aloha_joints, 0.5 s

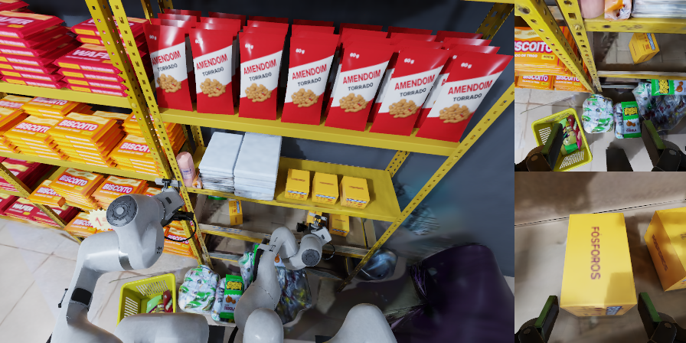R joints -76 -83 117 -134 145 159 -47, 548 -220 55, 75 -20 -62, -26 -97 0, 91. L joints 5 -63 6 -161 1 127 11, 351 360 404, 49 0 -87, -1 -100 -1, 90. Camera -62 54 1146, 66 3 -75, 8 -100 3
[0.095, -1.095, 0.105, -2.806, 0.017, 2.219, 0.199, 0.99, -1.331, -1.451, 2.036, -2.342, 2.525, 2.782, -0.828, 1.00]

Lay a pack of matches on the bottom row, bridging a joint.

[0.095, -1.095, 0.105, -2.806, 0.017, 2.219, 0.199, 0.99, -1.331, -1.450, 2.036, -2.342, 2.517, 2.789, -0.817, 0.40]
